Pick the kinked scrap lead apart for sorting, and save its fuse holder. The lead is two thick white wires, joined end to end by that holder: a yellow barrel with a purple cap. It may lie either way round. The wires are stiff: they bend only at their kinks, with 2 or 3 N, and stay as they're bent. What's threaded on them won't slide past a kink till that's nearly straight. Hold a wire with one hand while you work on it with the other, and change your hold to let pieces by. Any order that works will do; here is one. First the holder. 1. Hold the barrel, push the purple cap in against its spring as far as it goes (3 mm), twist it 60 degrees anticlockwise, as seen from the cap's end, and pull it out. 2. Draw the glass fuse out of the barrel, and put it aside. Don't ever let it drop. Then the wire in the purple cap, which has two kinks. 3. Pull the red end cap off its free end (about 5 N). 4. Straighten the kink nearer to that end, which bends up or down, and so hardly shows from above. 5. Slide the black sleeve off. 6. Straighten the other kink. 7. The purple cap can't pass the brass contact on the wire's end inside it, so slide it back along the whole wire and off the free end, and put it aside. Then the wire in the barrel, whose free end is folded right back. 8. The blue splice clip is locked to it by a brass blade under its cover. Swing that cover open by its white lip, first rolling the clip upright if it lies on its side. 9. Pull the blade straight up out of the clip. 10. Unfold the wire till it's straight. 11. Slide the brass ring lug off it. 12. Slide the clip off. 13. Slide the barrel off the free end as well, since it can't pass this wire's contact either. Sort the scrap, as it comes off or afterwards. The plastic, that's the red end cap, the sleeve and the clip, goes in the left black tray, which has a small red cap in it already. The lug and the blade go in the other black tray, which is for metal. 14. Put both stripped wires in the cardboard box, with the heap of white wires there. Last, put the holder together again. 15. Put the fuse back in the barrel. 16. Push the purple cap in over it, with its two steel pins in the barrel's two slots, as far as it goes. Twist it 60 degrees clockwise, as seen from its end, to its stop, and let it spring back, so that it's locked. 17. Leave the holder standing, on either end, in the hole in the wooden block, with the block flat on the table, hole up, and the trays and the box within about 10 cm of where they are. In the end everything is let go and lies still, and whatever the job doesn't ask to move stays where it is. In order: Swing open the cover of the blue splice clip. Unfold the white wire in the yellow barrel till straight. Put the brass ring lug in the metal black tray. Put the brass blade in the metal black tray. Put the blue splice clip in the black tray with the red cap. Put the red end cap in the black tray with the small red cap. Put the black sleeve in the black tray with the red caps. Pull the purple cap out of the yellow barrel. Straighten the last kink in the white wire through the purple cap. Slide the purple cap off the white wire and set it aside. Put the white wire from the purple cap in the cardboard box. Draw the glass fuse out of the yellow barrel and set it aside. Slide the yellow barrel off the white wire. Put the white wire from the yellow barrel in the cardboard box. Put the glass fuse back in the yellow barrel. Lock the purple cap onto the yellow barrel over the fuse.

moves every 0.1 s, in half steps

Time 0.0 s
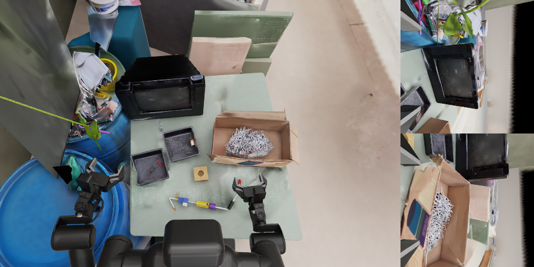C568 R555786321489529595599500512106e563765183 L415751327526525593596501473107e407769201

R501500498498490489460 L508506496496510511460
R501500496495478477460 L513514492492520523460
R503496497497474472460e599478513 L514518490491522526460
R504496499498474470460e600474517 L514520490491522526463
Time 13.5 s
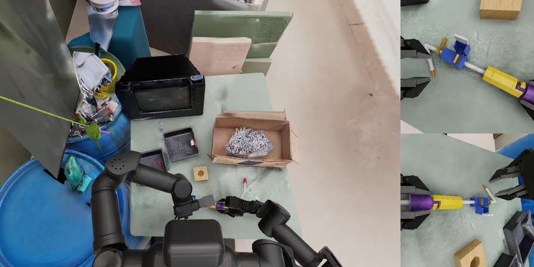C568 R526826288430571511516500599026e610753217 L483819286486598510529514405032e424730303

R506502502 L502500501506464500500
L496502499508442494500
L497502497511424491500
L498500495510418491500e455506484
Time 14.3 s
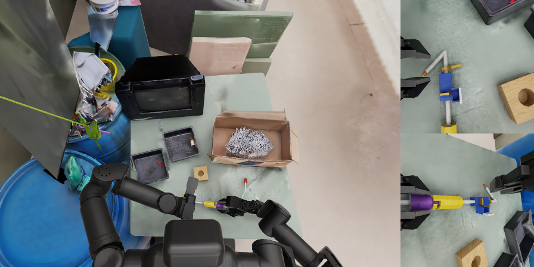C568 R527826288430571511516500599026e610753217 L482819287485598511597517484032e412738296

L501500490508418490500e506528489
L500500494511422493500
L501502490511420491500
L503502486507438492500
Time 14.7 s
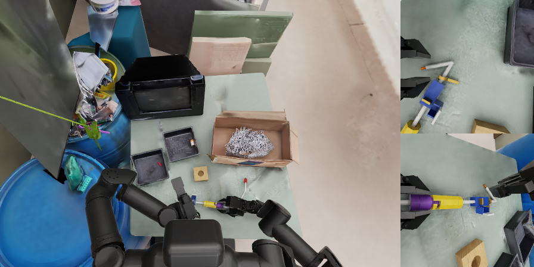C568 R527826288430571511516500599026e610753217 L482819287485598511590509542032e416744295

L501500490506456496500
L499500496503478499500e528496512
hold
hold
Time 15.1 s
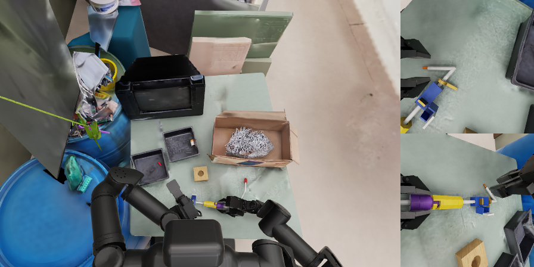C568 R527826288430571511516500599026e610753217 L482819286485598510583507555032e420744297

hold
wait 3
L500514500500500494500
L498526499502502488500
L492528497501502490500
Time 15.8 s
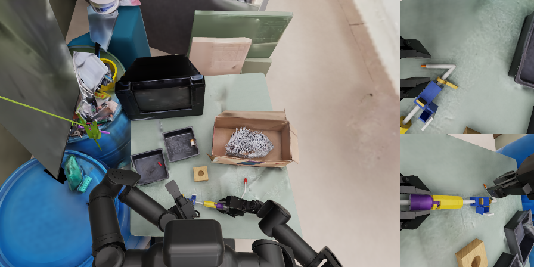C568 R527826288430571511516500599026e610753217 L483822286491599512584502554032e418745295

L495516496e498488506
L497514497e512482515
L501510504501500498500
L499512502
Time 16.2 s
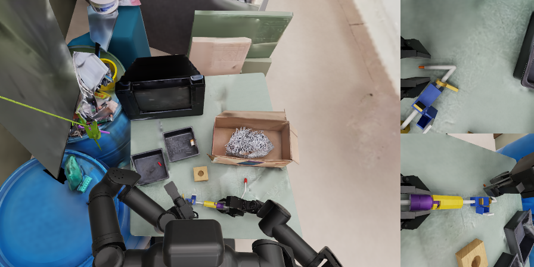C568 R527826288430571511516500599026e610753217 L482825285493599511584500553032e418744296

L497514501e505496504
L499514502e507494504
L499512504503502499500
L499508504
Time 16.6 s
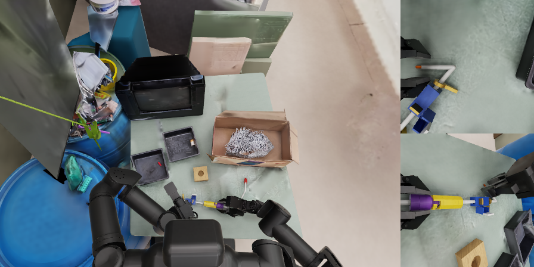C568 R527826288430571511516500599026e610753217 L482828286494599512585499553032e418743296

L497504501
L499502502
hold
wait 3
L499502502500498500468
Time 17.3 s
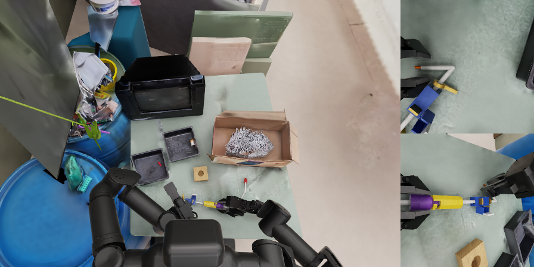C568 R527826288430571511516500599026e610753217 L482828286494599512585499553026e418744296

L497502503498498499468
L499502502498498499480
L499500502500498500493
L492498497497514503493
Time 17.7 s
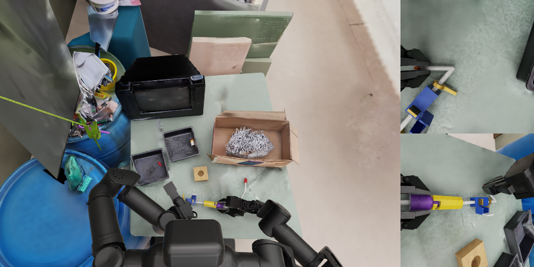C568 R527826288430571511516500599026e610753217 L482828286494599511585499552008e417743296

L487498494494530506493
L482498492493536508493
L482498492493536508493e494454519
L479498493494536506493e494452519
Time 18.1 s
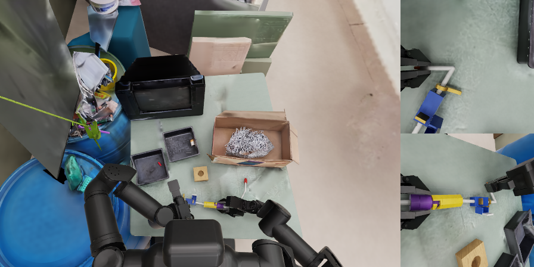C568 R527826288430571511516500599026e610753217 L479828285492599508595505529008e415736299

L479498495494538506493
L479496495492538506493
L480496497492536506493
L480496502492536504493
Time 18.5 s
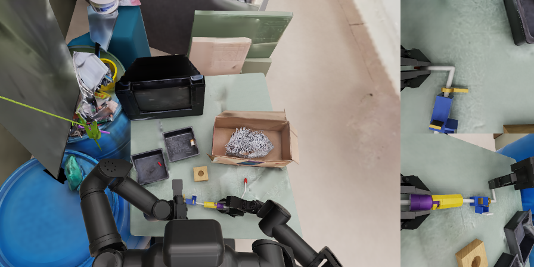C568 R527826288430571511516500599026e610753217 L476827283490599505600509502008e414727301

L480496502492536504493
L480496504494536504493
L480496504495536502493
L479498506497536501493
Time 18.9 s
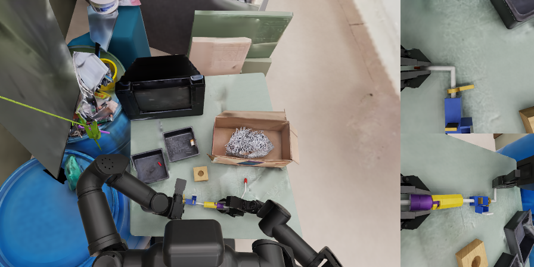C568 R527826288430571511516500599026e610753217 L472827284490599503596510475008e413719303

L480500508499538502493
L480500510501538503493
L482500511502538501493e503476503
L482500511502538501493e503478503
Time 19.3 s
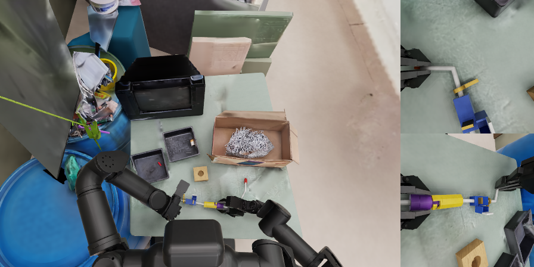C568 R527827288430571511516500599026e610753217 L468827285491599506586511449008e415713304

L482500509502536501493
L483498511501538503493
L483498511499538502493
L485500514502538501493
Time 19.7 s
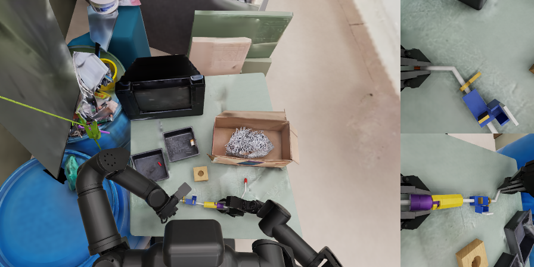C568 R527827288430571511516500599026e610753217 L466827287493599509569511428008e417708305

L487500514502536501493
L487500514499536502493
L488500517501538503493
L488500517502538501493e502490501
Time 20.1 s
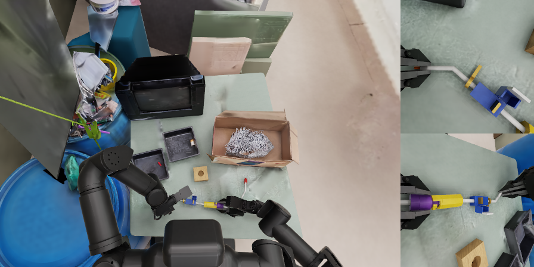C568 R527827288430571511516500599026e610753217 L463827291496599511546512412008e420704305

L488500515502538501493e496492499
L492498516500536500493
L494498517499536502493
L494498519501536503493
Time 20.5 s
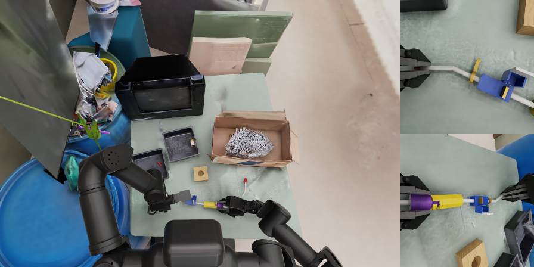C568 R527827288430571511516500599026e610753217 L462827294499599512521512403008e421701305

L494500517502538501493e498494499
L495500509500522500493e486504497
L499500504500516500493
L500500506500524500493
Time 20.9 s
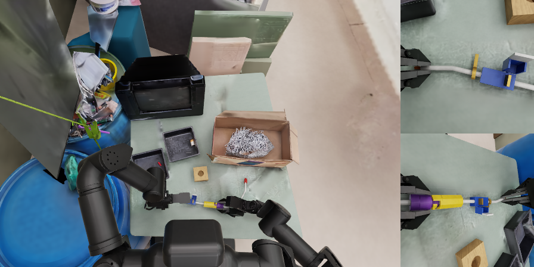C568 R527826288430571511516500599026e610753217 L462827297502599513503513401008e421701305

L498500506499524502493
L498498506499524502493
L497500508499526502493e492500497
L497500508499524502493e486504497
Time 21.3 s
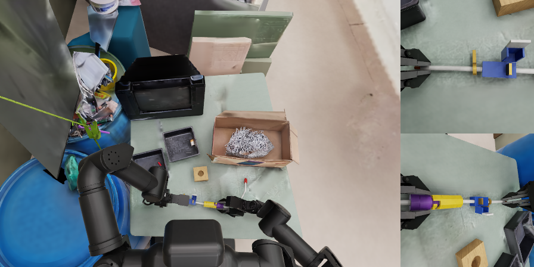C568 R527826288430571511516500599026e610753217 L462827299503599513484513402008e421699305

L499500502500512500493
hold
L499500496
L499500496
L499500496
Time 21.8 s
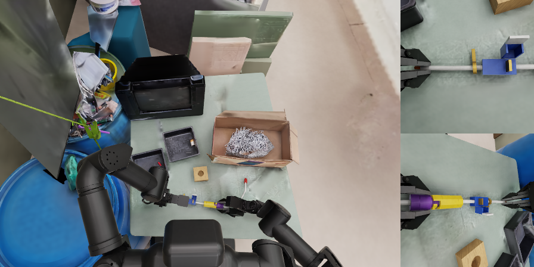C568 R527826288430571511516500599026e610753217 L462827300504599513481513403008e420699305

hold
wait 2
L499500497498500499540
L500500500500500500540
L501500503500500500540
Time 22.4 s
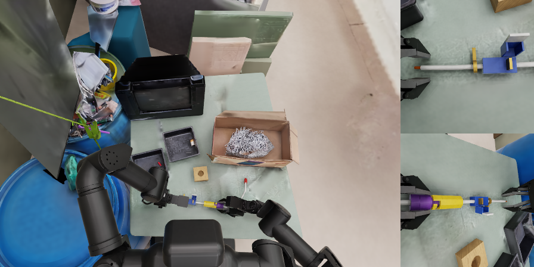C568 R527826288430571511516500599026e610753217 L461827299504599512481513403040e420700305

L501500503500500500523
L501500503500500500511
hold
hold
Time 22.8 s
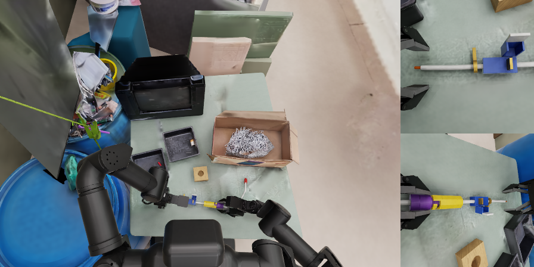C568 R527826288430571511516500599026e610753217 L461827299503599512481513403057e421699305

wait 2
L513484500
L523466500496500501500
L542472500493500502500
L554486502493498502500e525512507
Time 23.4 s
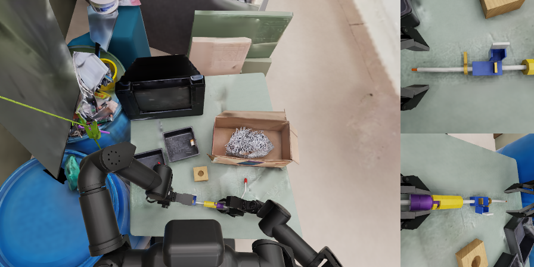C568 R527826288430571511516500599026e610753217 L467822299502600509482509402057e424697306

L561496500491498501500e525526508
L563498496489496501500
L539498498
L530504500496500501500
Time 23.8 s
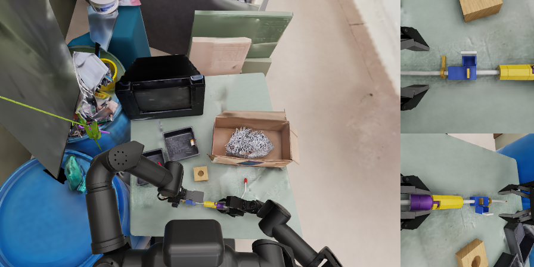C568 R527826288430571511516500599026e610753217 L477822299501600503483503401057e429701307

L528512497495498502500e509538503
L534512499495498502500e507544504
L522508497
L509512499
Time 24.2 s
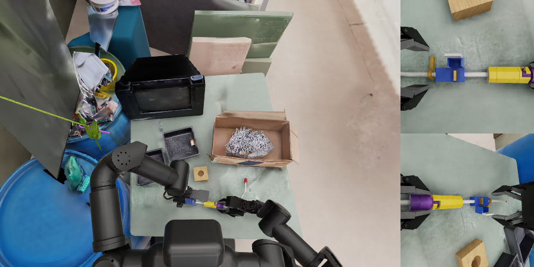C568 R527826288430571511516500599026e610753217 L482824299500600500484500401057e431707308

L501518498
L501518498e488534498
L498516499e482536498
L501514496
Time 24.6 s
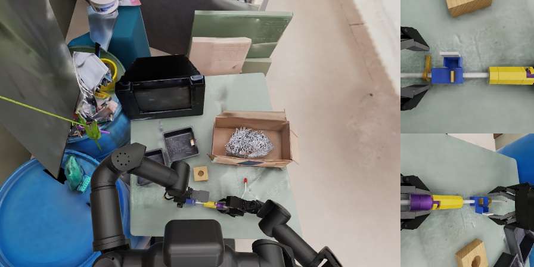C568 R527826288430571511516500599026e610753217 L482827299500600500484500401057e430712307

L501514498
L500514500
L501512498e491524497
L497508497e489520496
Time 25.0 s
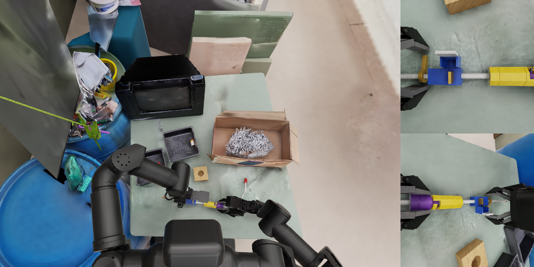C568 R527826288430571511516500599026e610753217 L482829299500600501484501401057e430715307

L499502496
hold
hold
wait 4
L498500499500498500460
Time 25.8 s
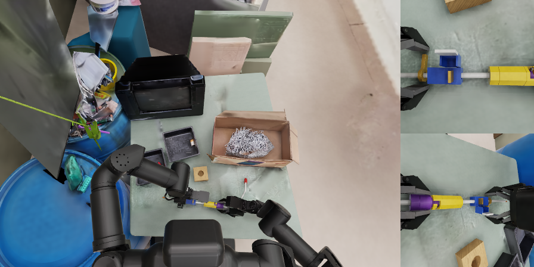C568 R527826288430571511516500599026e610753217 L482830299500600500484500401052e429716307

L498500499500496500460
L498500499500498500460
L500500500500498500460
L473498505500498500460
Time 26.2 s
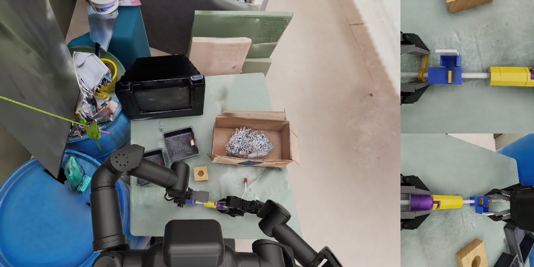C568 R527826288430571511516500599026e610753217 L481829298500600500485500401044e427715307

L446496509500500500460
L429498510e433490486
L430500508e434492484
L430500508
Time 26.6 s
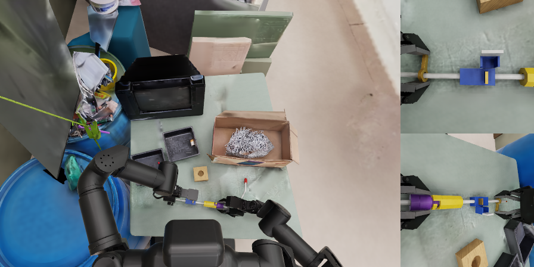C568 R527826288430571511516500599026e610753217 L469829301500600500485500401044e416713304

L431500510
L431500510
L432500508
L458500505
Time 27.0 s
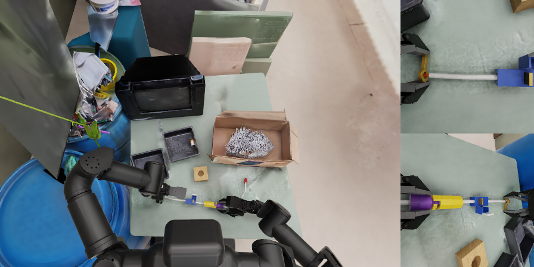C568 R527826288430571511516500599026e610753217 L456829303500600500485500401044e406709300

L469482504
L469464504
L475446506
L489436502
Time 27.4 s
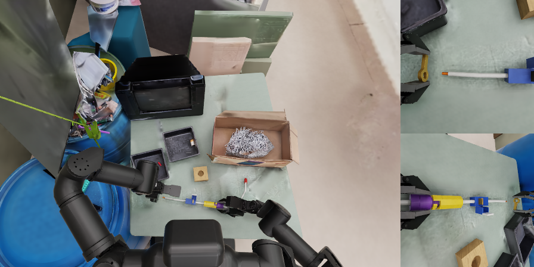C568 R527826288430571511516500599026e610753217 L451821303500600500485500401044e401703298

L497458503
L501486504
hold
hold
L511494518503486492490
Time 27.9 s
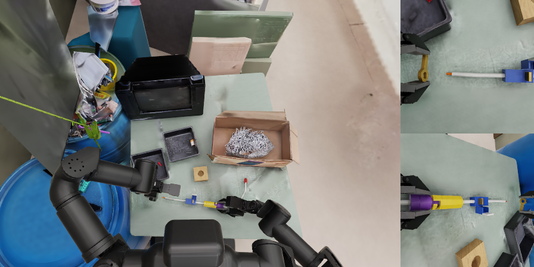C568 R527826288430571511516500599026e610753217 L451818304501600500487500401044e399700296

L521488537506472483490
L524484553507468479490
L525484551507468479490
L527484551507468479490
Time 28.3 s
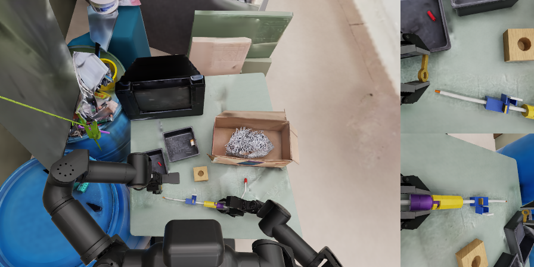C568 R527826288430571511516500599026e610753217 L456815313514599506509505401044e393702292

L526486549507468479490
L524486553506466481490
L523486550505466480490
L524484553507468479490
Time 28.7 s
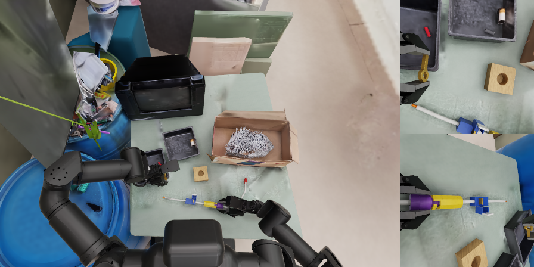C568 R527826288430571511516500599026e610753217 L461812323525596515532506406044e390705290

L522486552509468480490
L524486553506468481490
L524486553506468481490
L524486559508468482490
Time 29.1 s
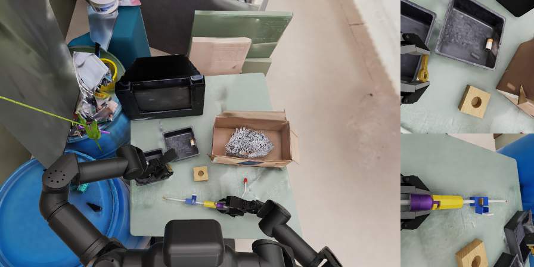C568 R527826288430571511516500599026e610753217 L467809333534590527554505416044e388709288

L524488559508468482490
L524488561510468482490
L525488562510468482490
L525490563510470484490
